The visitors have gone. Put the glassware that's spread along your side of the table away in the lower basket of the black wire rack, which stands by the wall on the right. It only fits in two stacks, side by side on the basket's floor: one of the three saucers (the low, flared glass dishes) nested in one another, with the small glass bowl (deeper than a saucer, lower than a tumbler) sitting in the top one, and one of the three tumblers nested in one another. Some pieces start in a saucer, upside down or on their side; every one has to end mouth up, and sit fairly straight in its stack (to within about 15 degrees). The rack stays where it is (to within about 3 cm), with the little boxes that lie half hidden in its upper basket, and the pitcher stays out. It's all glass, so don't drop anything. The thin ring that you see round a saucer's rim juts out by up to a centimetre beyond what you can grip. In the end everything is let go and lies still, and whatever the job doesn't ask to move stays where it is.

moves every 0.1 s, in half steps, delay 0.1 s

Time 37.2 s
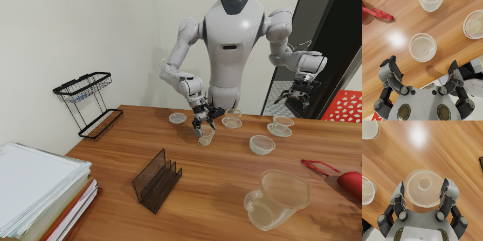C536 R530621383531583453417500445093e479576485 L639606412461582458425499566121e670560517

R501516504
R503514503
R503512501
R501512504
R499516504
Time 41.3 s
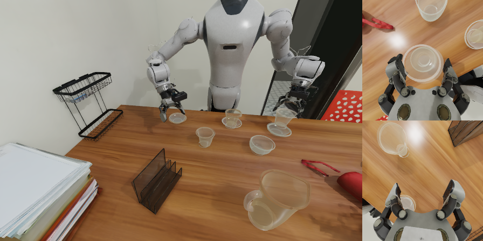C536 R490608399532582452417500444114e455560506 L631609403462582458425499566096e671566506

R484500503
R485502505
R485502505
R486502503 Le514490497
R494500502 Le512492498
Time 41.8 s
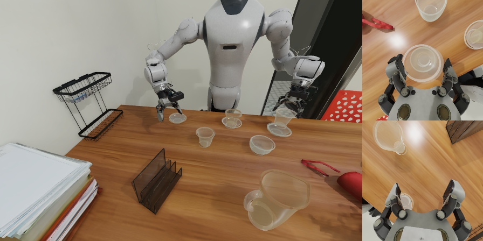C536 R486608400532582452417499444114e454558508 L631609403461582458425499566096e671566506

hold
hold
hold
hold
L486498496
L473496495
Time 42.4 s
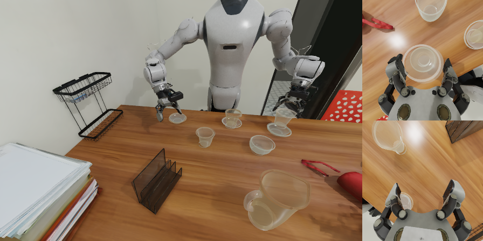C536 R485608400532582452417500444114e454558508 L631609404461582458425499566096e673565506

L455490492500504500490
L447488489500506500490
L438486486498506501490
L432486486497506499490e507512453
L428486487498506501490e510510448
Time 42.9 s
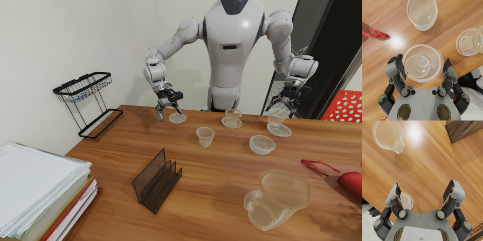C536 R485608400532582452417500444114e454558508 L619607401461583459427499568096e671569499

L430486486498508501490
L430486486498508501490
L430486486498506501490
L428486487500506500490e494512434
L427486485e497508429
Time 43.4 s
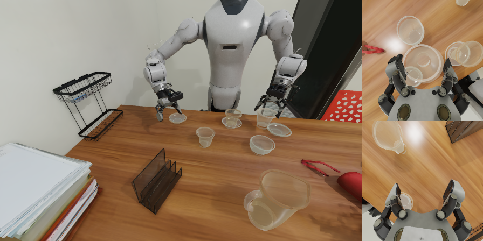C536 R485608400532582452417500444114e454558508 L601604399459582461430499571096e669573486

L432488486497508499490
L430488486498508501490
L430488486
L429486484498504501490e476504430
L428486487498506501490e481496426
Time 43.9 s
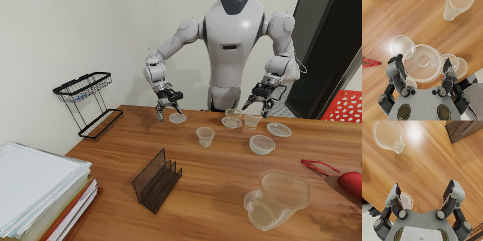C536 R485608400532582452417500444114e454558508 L585602396458582462433499574096e664577473

L432486486497508499490
L432488486499506498490
L429488484500506500490
L427488485e463490437
L430488486498504501490e469484435
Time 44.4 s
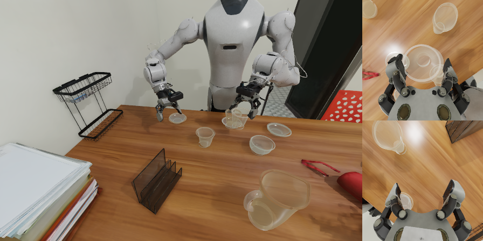C536 R485608400532582452417500444114e454558508 L566599393456582464437499577096e653577457

L433488483497508499490
L429490484498506501490
L429492484498504501490
L428494487500504500490e455480450
L430494486500506500490e460474446
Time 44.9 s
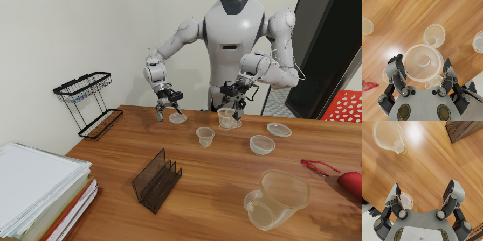C536 R485608400532582452417500444114e454558508 L548597389454582466440500580096e642575445

L435494484497506499490
L459498491
L466500493
L464502489500502500490e482480472
L461500492e483476468
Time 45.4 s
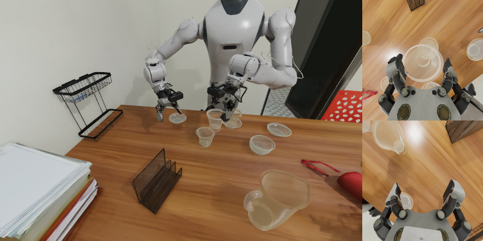C536 R485608400532582452417500444114e454558508 L537597387453582467442500582096e633572438

L475500490
L479502495499502498490
L479502495
L483500493
L486500496498502501490e502484480
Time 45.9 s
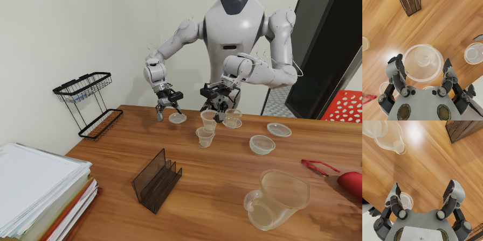C536 R485608400532582452417500444114e454558508 L529597386453582468444500583095e629568433

L486500496e503480478
L490502491
L489502493
L492500496
hold
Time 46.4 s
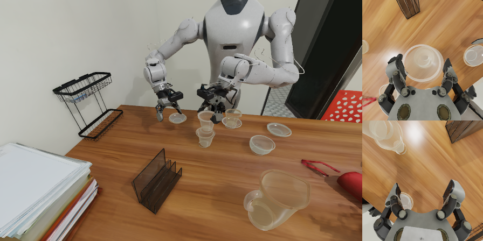C536 R485608400532582452417500444114e454558508 L526598385453582468445501583095e628566430

hold
hold
L499504496
L499510496
L501514497
L502518499
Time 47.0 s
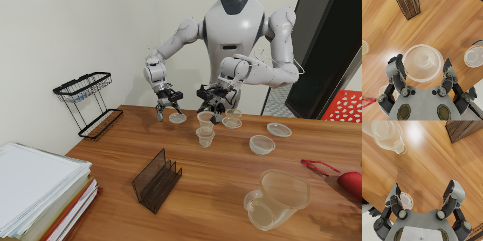C536 R485608400531582452417500444114e454558508 L525598385452582467445501583095e628566430

L502516499e508494493
L502516499e509492490
L503514497
L503514497
L504516499
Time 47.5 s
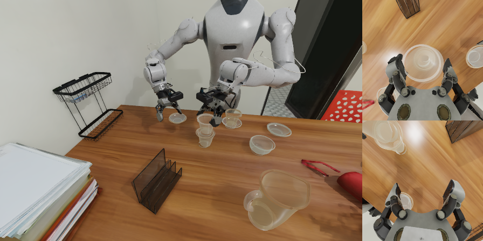C536 R485608400532582452417500444114e454558508 L525602384452582468445501583095e629565430

L504518501
L503516501
L503516501
L503518501
L503518501e507496495
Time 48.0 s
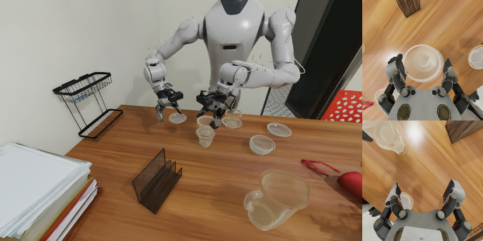C536 R485608400532582452417500444114e454558508 L525605384452582467445501583095e629566430

L503516501e507496495
L503514497
L501512497
L502516499
L503518501
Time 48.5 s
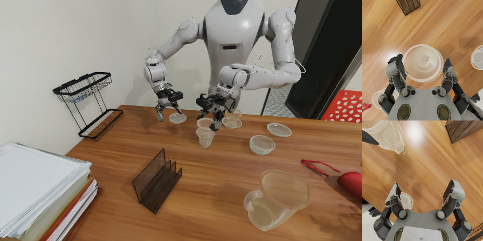C536 R485608400532582452417500444114e454558508 L525608384452582467445501583095e630566430

L501516504
L501516502
L501516502
L501516504
L501516502
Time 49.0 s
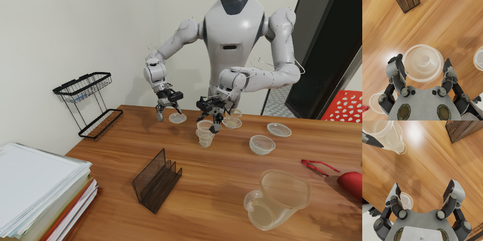C536 R485608400532582452417500444114e454558508 L525611384452582467445501583095e630566431

L501516502
L501516502
L501516504
L501516504
L501516504
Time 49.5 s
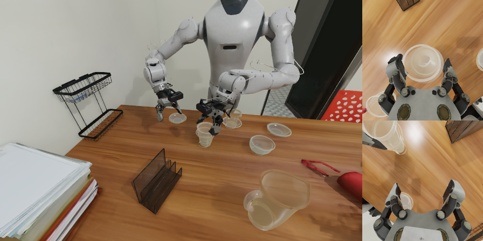C536 R485608400532582452417500444114e454558508 L525614384452582467445501583095e630567432

L501516502
L501516502
L500500500
L500500500500500500490
hold
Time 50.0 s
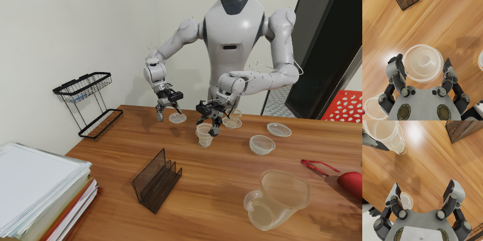C536 R485608400532582452417500444114e454558508 L525615384452581467445501583095e629567432

hold
hold
hold
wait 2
L500502500500500500519
L500500500500500500519
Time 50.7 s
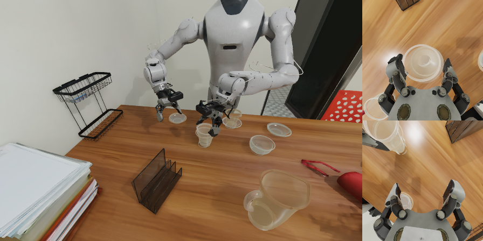C536 R485608400532582452417500444114e454558508 L525615384452581467445501583096e629567432

L502500499500500500516
hold
hold
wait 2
L506488504
L514478510
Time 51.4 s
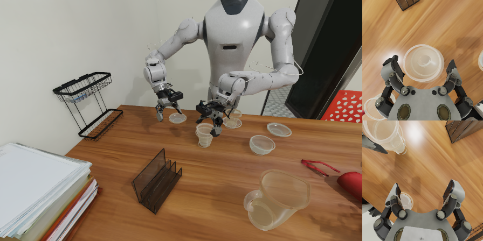C536 R485608400532582452417500444114e454558508 L525615384452581467445501583113e630567432

L519468512
L522464516
L523456517
L526454519
L534458524500504500507
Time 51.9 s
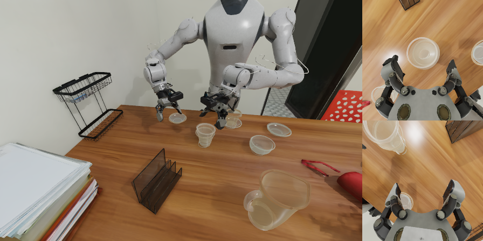C536 R485608400532582452417500444114e454558508 L531606388452581467445501583113e636567432

L545466531500508500507
L551486537500514500505
L555500542500518500500
L557508544500520500500
L557508544500520500500
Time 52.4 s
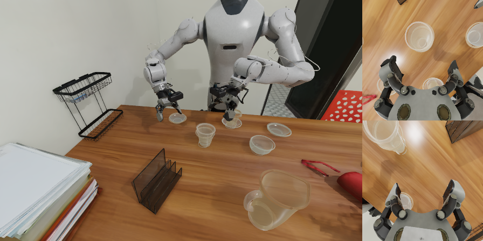C536 R485608400532582452417500444114e454558508 L542601397448581473455501589119e650565434

L557510544502518499500
L557508544502518499500
L557508544500520500500
L557508544500520500500
L559510543502518499500
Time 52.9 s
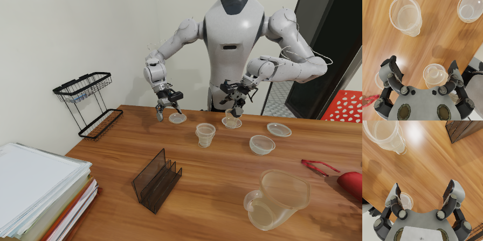C536 R485608400532582452417500444114e454558508 L557603409444581484473501596119e667561440

L559510543502518499500
L559510543499518498500
L555508542499518498500
L534504526502512499500
L530504519502508499500
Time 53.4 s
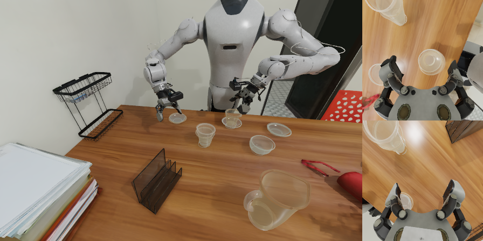C536 R485608400532582452417500444114e454558508 L570605419442582494489500599119e682552446

L531504521500510500500
L531506523499510498500
L523504517500508500500
L518502515
L517504511500504500500
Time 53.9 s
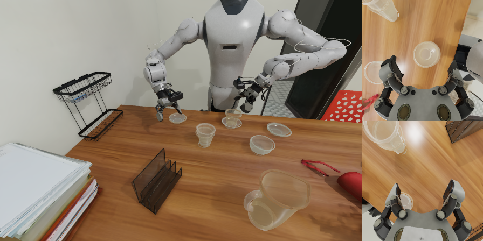C536 R485608400531582452417500444114e454558508 L577606424442581499497500600119e688546449

L514502510499506498500
L511502509
L511502507500504500500
L511502509
L513502506500502500500
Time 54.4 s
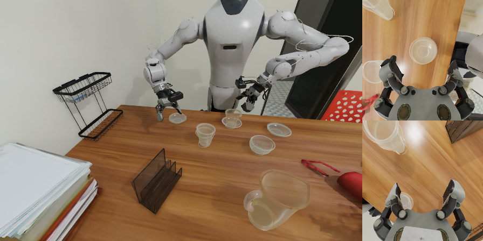C536 R485608400531582452417500444114e454558508 L580606427442582501502500600119e690543451

L506502504
hold
hold
hold
L492510501
L484520501502500499500
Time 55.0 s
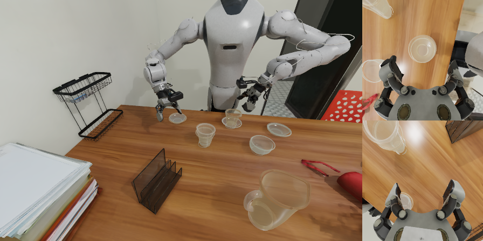C536 R485608400531582452417500444114e454558508 L581607428442582501502500600119e691542451

L478532503
L475536500
L473538501
L473538501
L475536502
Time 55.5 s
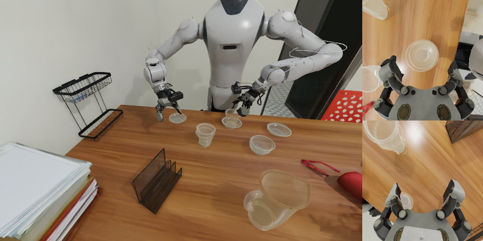C536 R485608400531582452417500444114e454558508 L575614428442582502502500600119e686549450

L475536502
L479528501
L485520501
L494510500500500500460
L498502501500500500460
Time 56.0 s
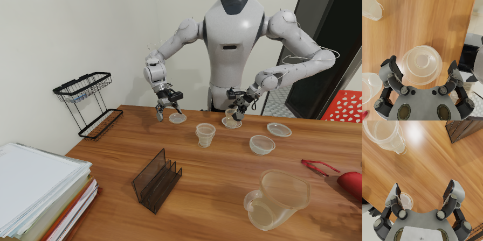C536 R485608400531582452417500444114e454558508 L570622428443582502502499600113e681556450

L498500501500500500460
L500500500500500500460
L500500500500500500460
L500500500500500500460
L500488500
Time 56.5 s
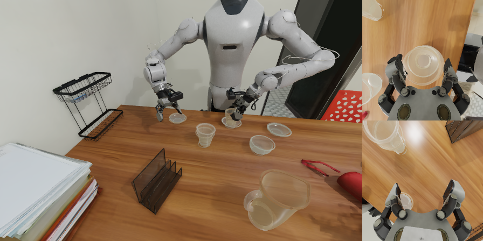C536 R485608400531582452417500444114e454558508 L570622428442582502502499600097e681556450

L500476500
L499460496
L498452494
L498448494e501496497
L498450494e501498497
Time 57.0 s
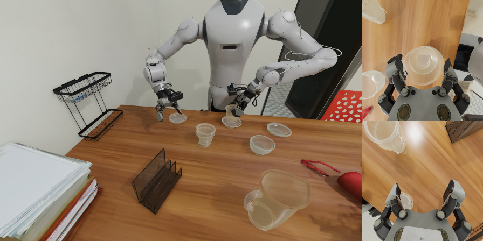C536 R485608400531582452417500444114e454558508 L570614429443582503502499600097e682554449

L497470497
L499488498
L501496497
L499496496
L499498496
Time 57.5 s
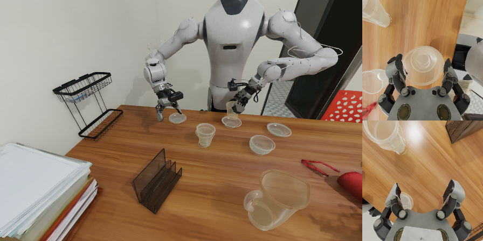C536 R485608400531582452417500444114e454558508 L570610428443582502502499600097e682554449

L499496496
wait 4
L491494493
L485488486
L474480475
L468476469500498500490
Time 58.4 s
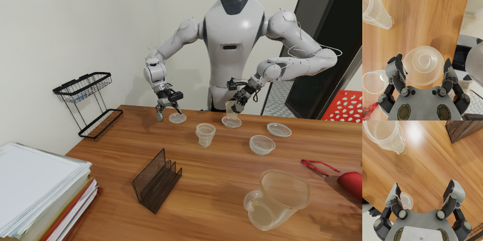C536 R485608400531582452417500444114e454558508 L568608426443582502502499600097e679555447

L460470463
L458468459500498500490
L455466456498496501490
L455466456
L457466460
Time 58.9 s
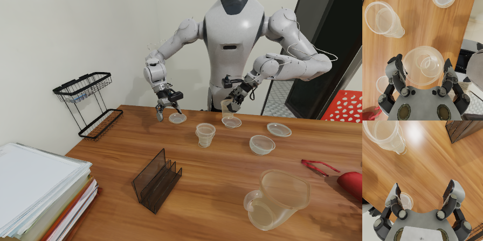C536 R485608400531582452417500444114e454558508 L558600417443582501500499600097e669559439

L456468458500496500490
L455468456
L456466458
L455468456498498501490
L453472457e457474456
